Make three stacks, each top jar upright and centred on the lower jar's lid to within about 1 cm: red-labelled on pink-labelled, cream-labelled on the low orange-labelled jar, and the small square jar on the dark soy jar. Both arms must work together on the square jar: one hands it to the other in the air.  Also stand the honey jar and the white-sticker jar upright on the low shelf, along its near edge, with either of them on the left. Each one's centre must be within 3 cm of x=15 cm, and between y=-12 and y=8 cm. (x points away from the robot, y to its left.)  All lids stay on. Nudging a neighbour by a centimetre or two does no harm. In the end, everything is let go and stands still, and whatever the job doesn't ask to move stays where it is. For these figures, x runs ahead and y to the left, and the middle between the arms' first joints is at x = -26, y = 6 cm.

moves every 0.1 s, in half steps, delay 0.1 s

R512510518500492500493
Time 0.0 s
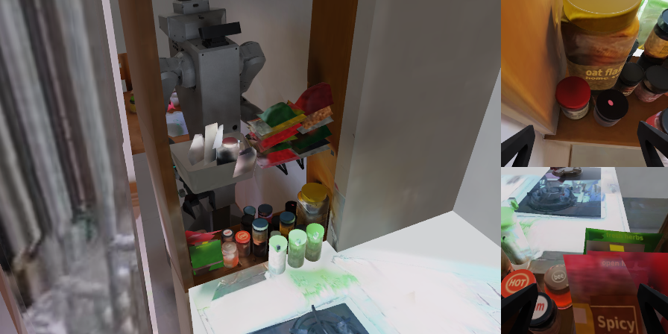C534 R458788593544536418412501453088e387778736 L555789670538561430412499452089e479770800

R528524540500484500493 L503504501
R536532555501480502495 L503504501
R539542565502478504500 L501504502
R534540559502478504500 L501504502
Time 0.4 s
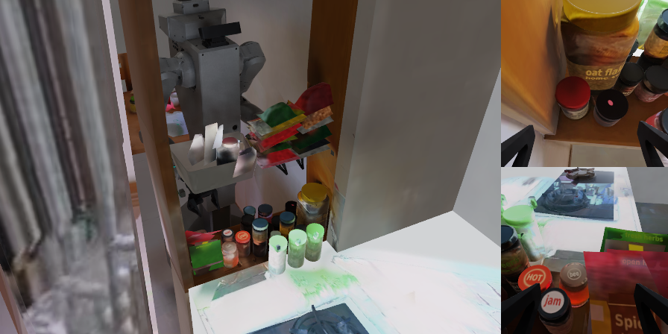C534 R463789599552534421416501445082e384777737 L555789670537561430412498452089e479770800

R533540557501478502500 L501504502
R535538561501478502500 L501504502
R535542561502478504500 L501504502
R537542564503476501500
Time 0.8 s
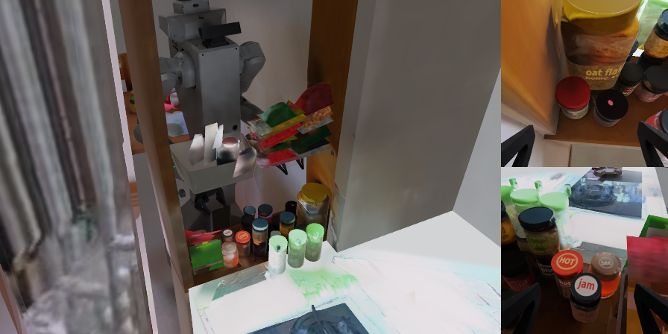C534 R471795610563533429425500434082e377774739 L555789670537561430412498452089e479770800

R536540563501478502500
R535540561501478502500
R538540563501476502500
R536540563501478502500
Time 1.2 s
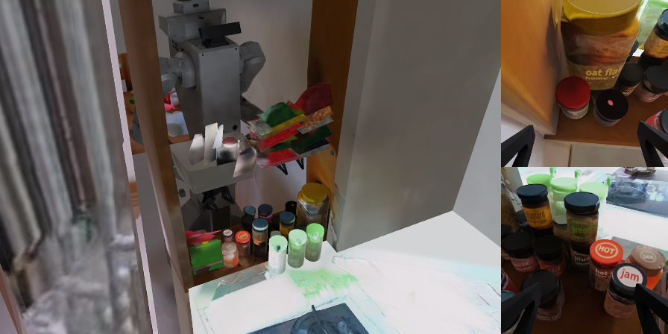C534 R478800620572532438435500424082e373773739 L555789670537561430412498452089e479770800

R532538560501478502500
R532536560501478502500
R528536553502480504500
R524530546501484502500
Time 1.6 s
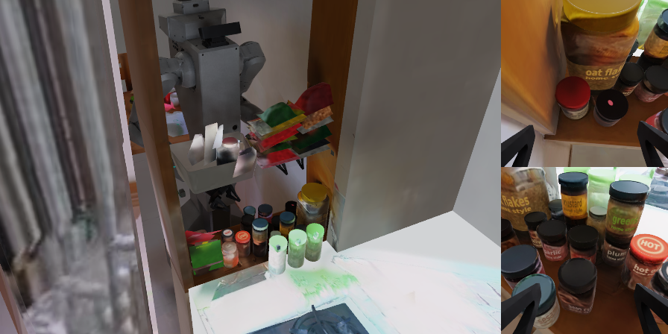C534 R486807632581532451448500415082e369772737 L555789670537561430412498452089e479770800

R520524537501486502500
R515516524501490502500
R512514518501492502500
R513512520500492500500
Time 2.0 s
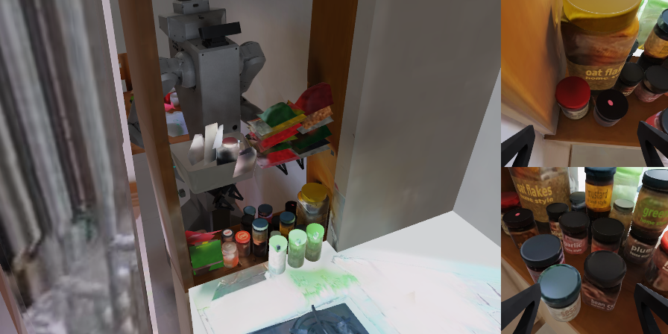C534 R490810638584533457455500411082e368772736 L555789670537561430412498452089e479770800

R512514523501492502500
R509514520501494502500
R507512517501494502500
R509512518501494502500
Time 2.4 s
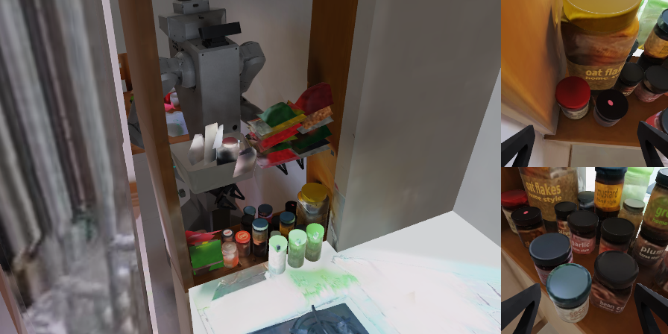C534 R491811640586532460457500410082e368772735 L555789670537561430412498452089e479770800

R509512518501494502500
R508510514
R503508510
R502506508
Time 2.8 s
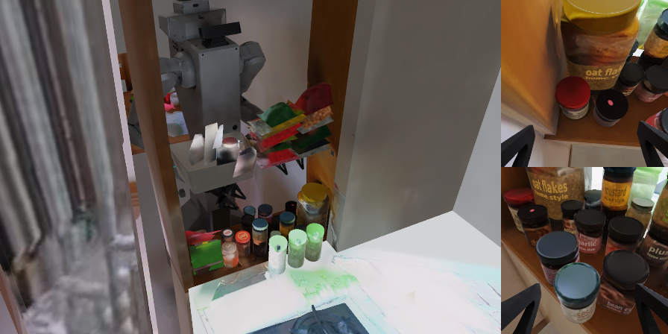C534 R493813642587532462460500409082e368772735 L555789670537561430412498452089e479770800

R502506508
R501506506
R500506504
R499504503
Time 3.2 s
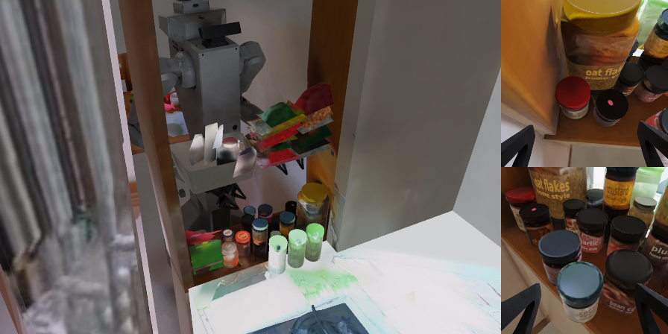C534 R493813643587533462460500408082e368772735 L555789670537561430412498452089e479770800

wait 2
R506514503500498500485
R515526503500498500485
R522536504500500500492
R528538501
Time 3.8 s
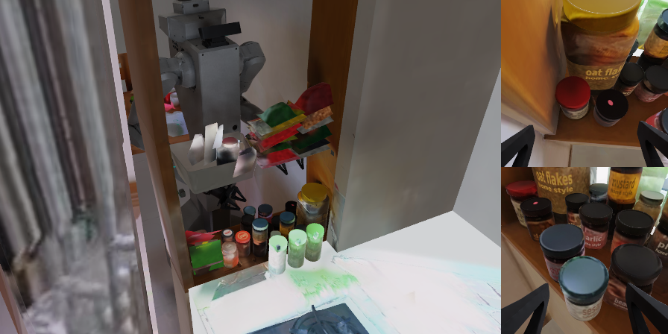C534 R495817644587533464462500408067e369773734 L555789670537561430412498452089e479770800

R530528502
R527520495
R527508488
R528500485
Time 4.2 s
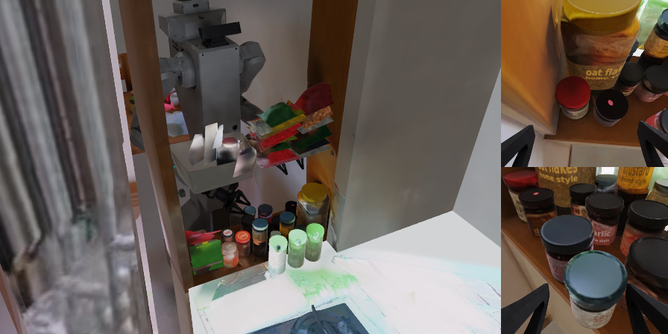C534 R500823644587533464462500408067e373775733 L555789670537561430412498452089e479770800

R520496491499500498474
R509496495499500498474
R503500501500500500485
R501502502500500500485
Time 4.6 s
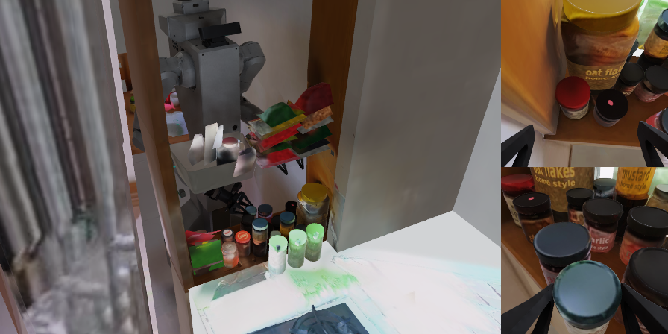C534 R503822642587532463461500408057e376777731 L555789670537561430412498452089e479770800

R500502500500500500485
R497472506
R494440510
R493402513
R493378517499502494490
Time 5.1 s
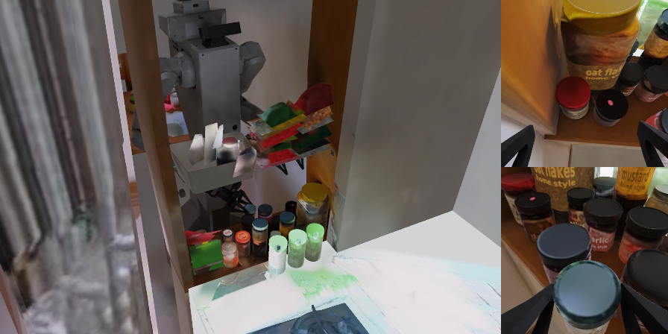C534 R501818643586535464461499408057e375776732 L555789670538561430412498452089e479770800

R504386500497504495490
R516402483
R516442480
R513462486497502495490
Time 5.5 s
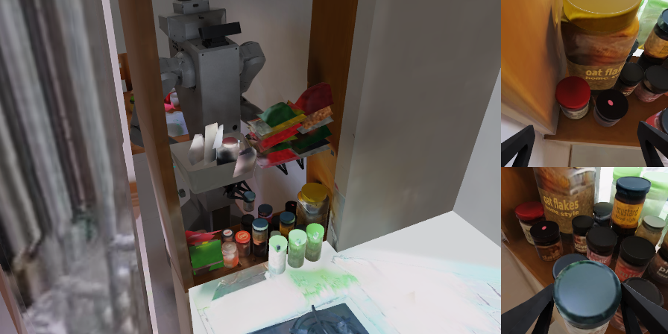C534 R501802644586536463460500408057e372774735 L555789670538561430412498452089e479770800

R506478494
R504484498
R504482498
R504482498
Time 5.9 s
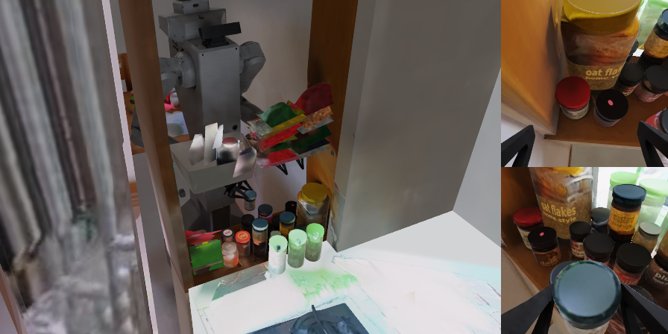C534 R502801643586536462460500408057e373775734 L555789670538561430412498452089e479770800

R504482498
R504482498
R504484498
R502492499
hold
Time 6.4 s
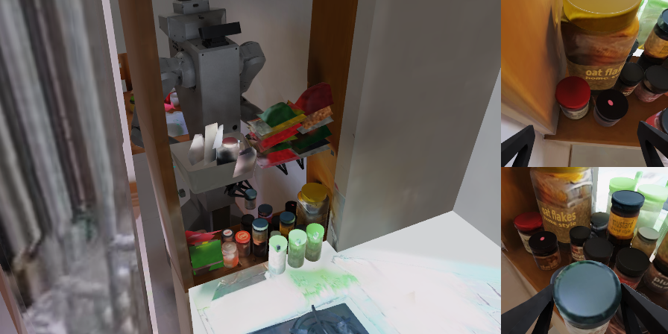C534 R503799643586534462460500408057e374775734 L555789670538561430412498452089e479770800

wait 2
R512492480
R524486460
R535484438499502498490
R540486426496504497490
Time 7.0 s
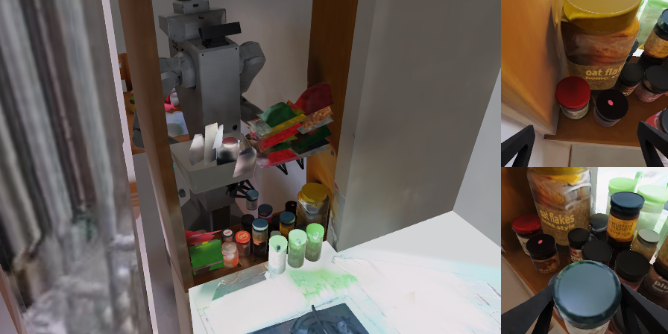C534 R505798639586534462460501408057e377777732 L555789670538561430412498452089e479770800

R536492431
R535498434499504498490
R536500431
R534502432
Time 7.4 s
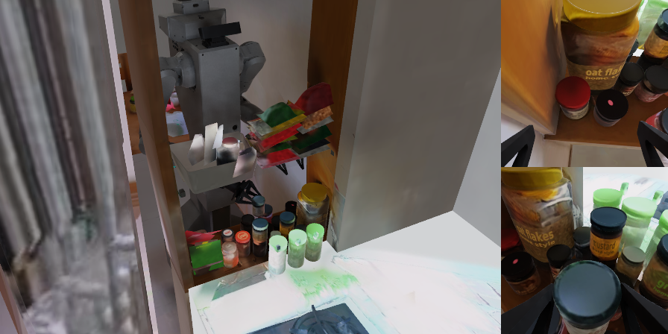C534 R512797627585533460457500410057e386782723 L555789670538561430412498452089e479770800

R522496456499502498490
R519498463
R519506467
R520510465500502500490
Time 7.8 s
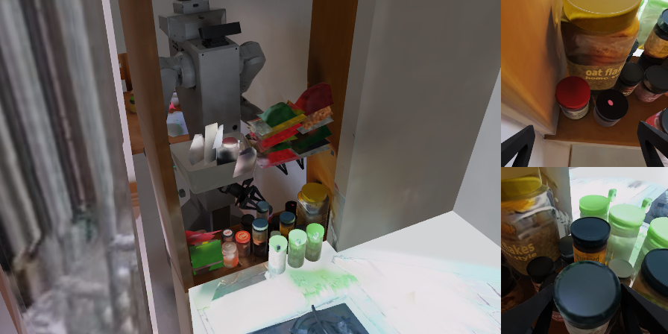C534 R515796619585532458456500410057e392784717 L555789670538561430412498452089e479770800

R517502468
R515496474
R508498482
R503506489
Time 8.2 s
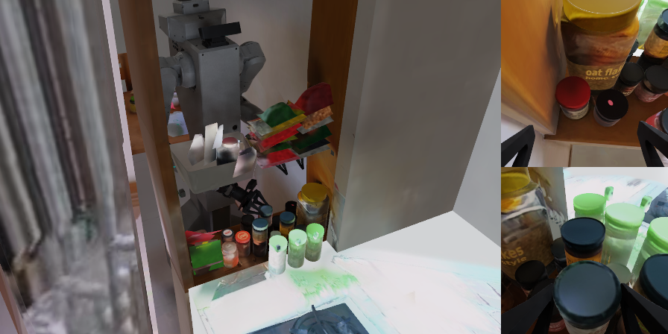C534 R519799614585532458456501410057e396786713 L555789670538561430412498452089e479770800

R502510492
R503516494
R503514494
R503512494
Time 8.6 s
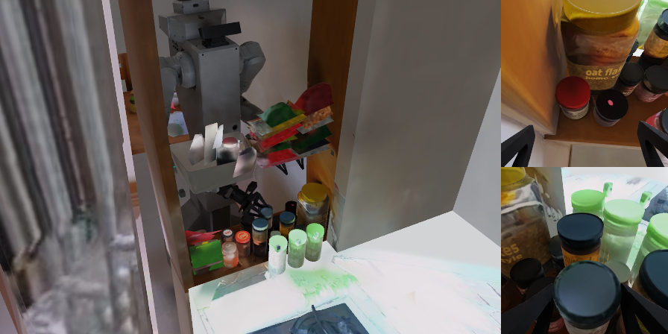C534 R519801613585532458455500410057e396786713 L555789670538561430412498452089e479770800

R502510495
R500510496
R500510496
R500508496
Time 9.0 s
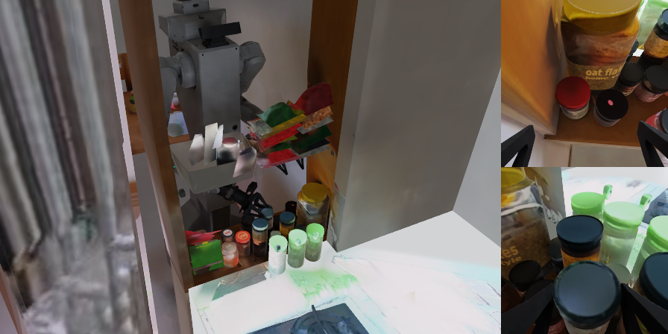C534 R520801612585531458456500410057e397786712 L555789670538561430412498452089e479770800

R500506496
R498508496
R498510496
R498510496
R498508496
R498508496
R498510496
R498510496
R498508496
R498504496
R499504498
R499504498
R499504498
R499504498
R499504498
R499504498
R499504498
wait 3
R500502500500502500514
R500502500500502500514
R501500502500500500512
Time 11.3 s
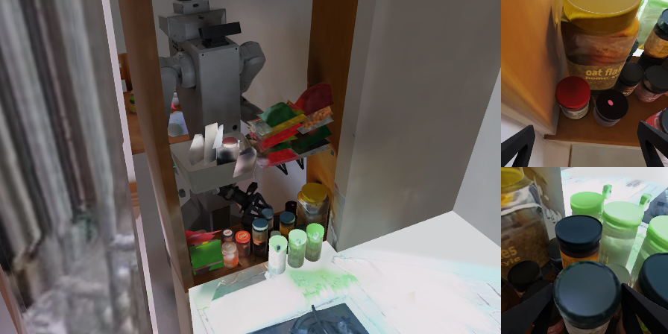C534 R520801612585531458456500410062e397786712 L555789670538561430412498452089e479770800

hold
R481510515503502505500
R464518526506504511500
R446528538508506516513
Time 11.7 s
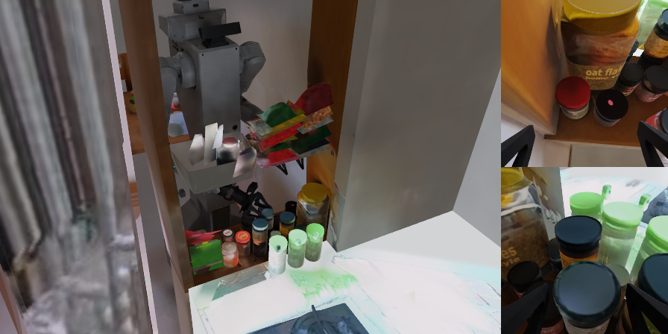C534 R519801612584532457455500411067e396786713 L555789670538561430412498452089e479770800

R438538549509506518513
R446534543508504516508
R449530541508504514500
R451526535507504512500
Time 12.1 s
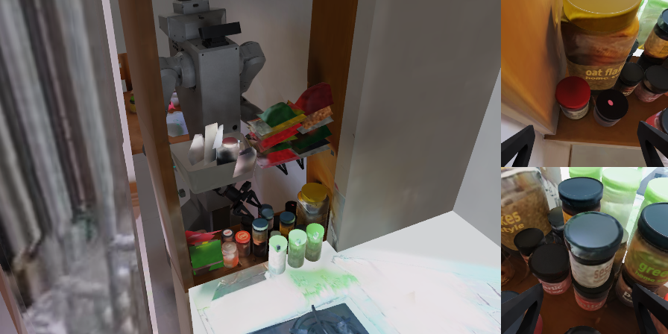C534 R509807620579543456451500413078e389783721 L555789670538561430412498452089e479770800

R456522532506504511500
R462524531507502510500
R476516522506502508500
R479510516503502505500
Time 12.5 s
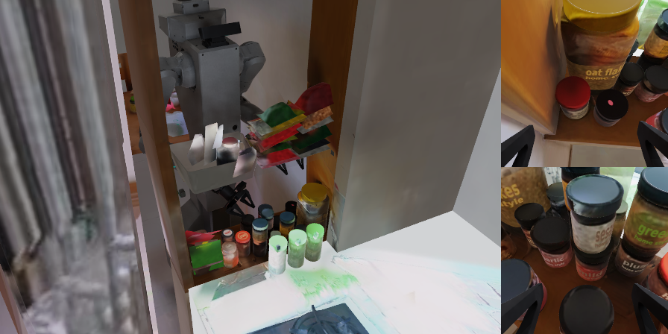C534 R502810624575549456449500414078e385781725 L555789670538561430412498452089e479770800

R481508515503502505500
R480510518503502505500
R482510517
R482510514503500505500
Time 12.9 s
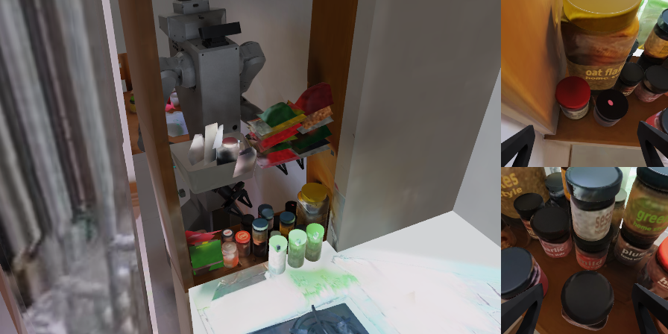C534 R499811626573552456448500415078e383780727 L555789670538561430412498452089e479770800

R483510511503500505500
R483508511503502505500
R488508511
R492506511
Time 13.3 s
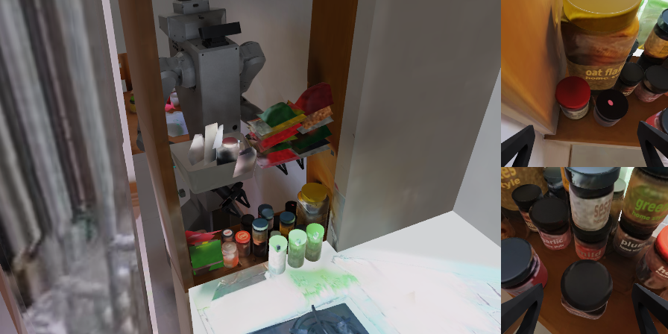C534 R496813628571555456447500415078e382779729 L555789670538561430412498452089e479770800

R497504506
R497502504
R498502505
R498502505
R496502505
R496502505
R497502504
R498502505
R498502505
R498502505
R496502505
R497502504
R499502503
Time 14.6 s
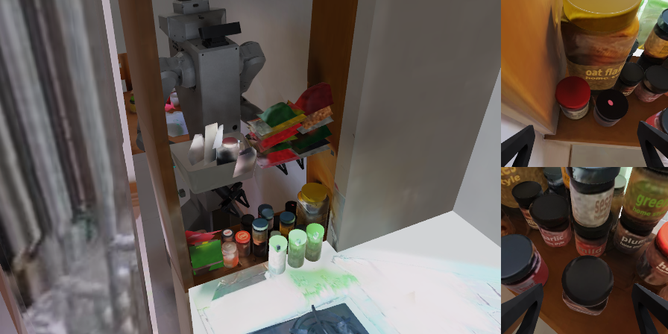C534 R496813628571555456447500415078e381779729 L555789670538561430412498452089e479770800

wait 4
R507514496
R515528490
R522536482
R529534478
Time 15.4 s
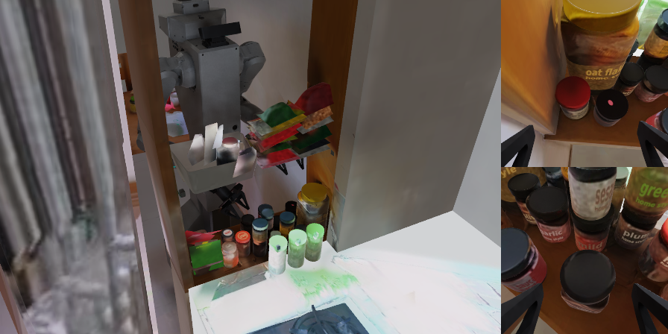C534 R496817628570557457447500415078e382779729 L555789670538561430412498452089e479770800

R530520480
R524514485
R516504492500500500463
R509500495500500500463
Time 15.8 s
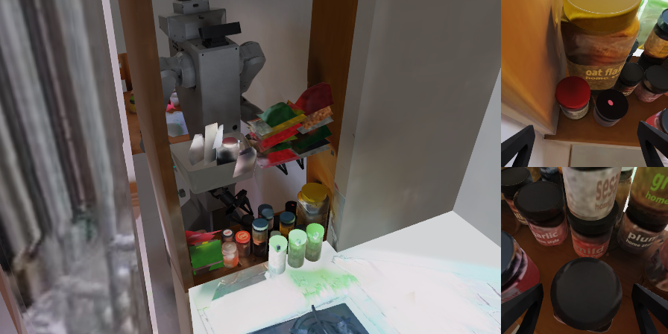C534 R500822625570557456447500415072e386781726 L555789670538561430412498452089e479770800

R505496497499500498475
R504498498499500498484
R504498498500500500484
R504500498500500500484
R506474499499492498490
R510448497499486498490
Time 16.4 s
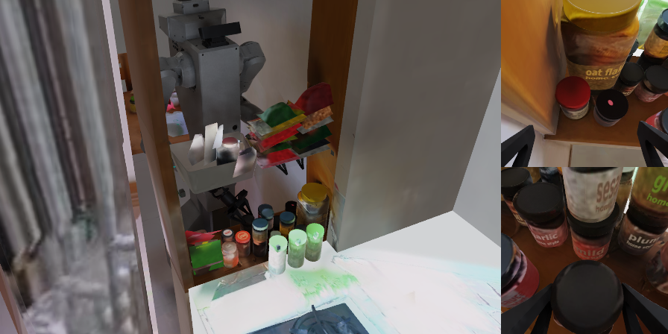C534 R501822625570557457447500415058e386782725 L555789670538561430412498452089e479770800

R513428500497476499490
R522408495494470497490
R526404498494466494490
R525408496494466494490
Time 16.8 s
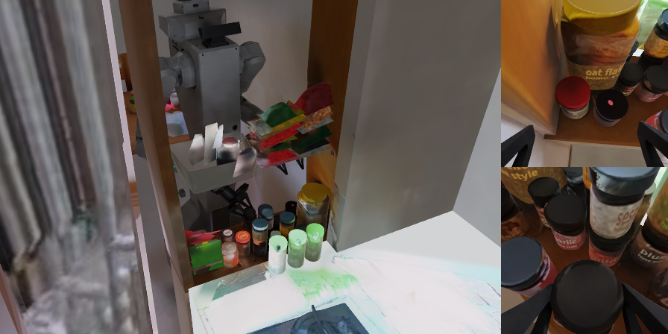C534 R503812628575559471462502407058e381782716 L555789670538561430412498452089e479770800

R526420502494468497490
R532428508495470498490
R523448501495482496490
R513468495497494495490
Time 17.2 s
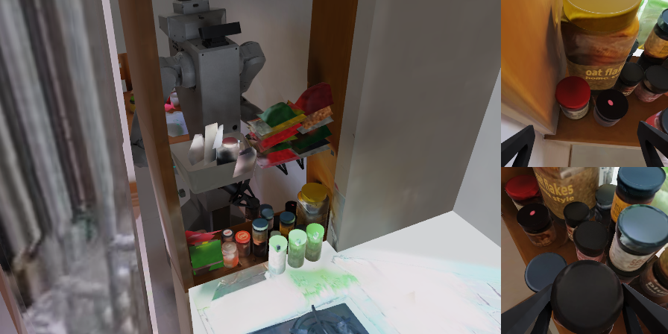C534 R507800630580559487483501401058e377783701 L555789670538561430412498452089e479770800

R506484494
R504488498
R504488500
R504490500
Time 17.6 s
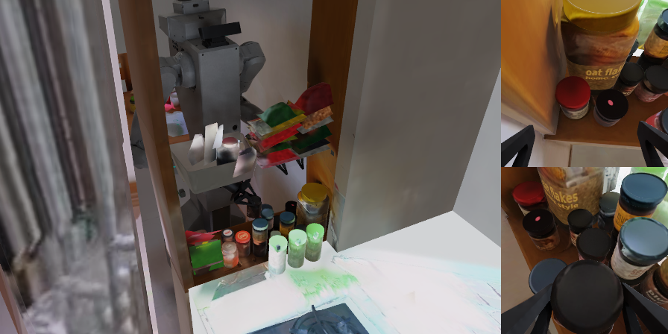C534 R508799630580558488484501401058e377783699 L555789670538561430412498452089e479770800

R504488500
R504488500
R504488500
R504488500
R504488500
R504488500
R504492498
R504494498
R502496499
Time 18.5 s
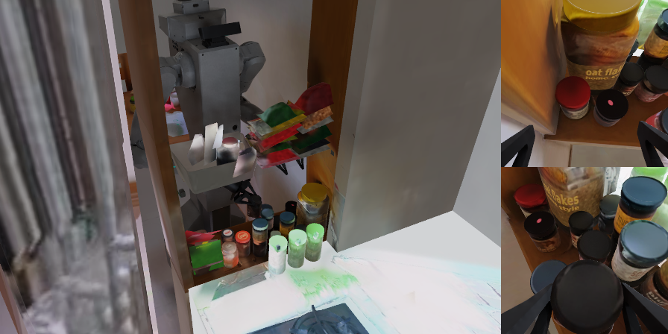C534 R508798630581557488485501401058e377783699 L555789670538561430412498452089e479770801

hold
R502496499
R502496499
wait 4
L483508493491506496495
L465516485484510491495
L446534488480514488500
L440540489478516489500
L442540490476516490500
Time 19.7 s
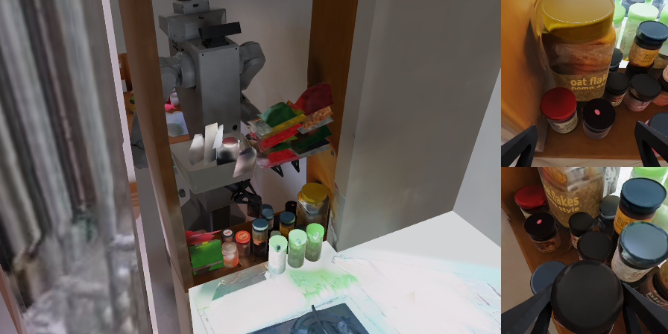C534 R508798630581557488485501401058e377783699 L548791666537547420409499458084e478766806

L443538487476516490500
R516494514500488500490 L442536485474516489500
R531488529499478498490 L443534487474516489500
R542486536497470499490 L443536487475514491500
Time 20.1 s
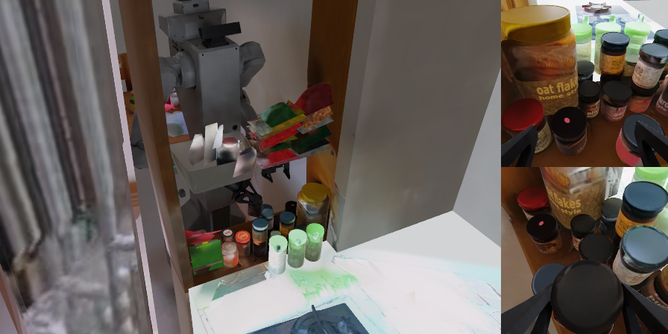C534 R510796632582557491489501401058e377783697 L537797662531527409405500468084e478763811

R542492536498470501490 L445534486476514493500
R525500516498482501490 L466524491486510496500e523506501
R520500512498484501490 L479516491489508497500e529508498
R521504518499482503490 L480508488486508494500
